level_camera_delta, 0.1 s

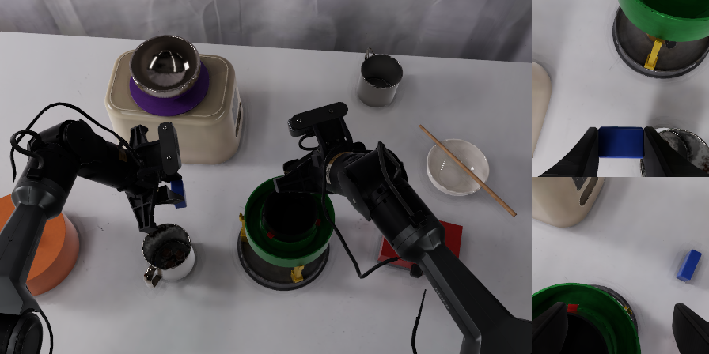R 77 762 385, -20 84 50, 95 4 32, 73. L -146 801 368, 48 87 14, 16 7 -98, 29. Camera 981, 0 90 44, 100 0 0

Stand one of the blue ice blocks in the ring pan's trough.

R521523526494514499494 L530476490502497499471
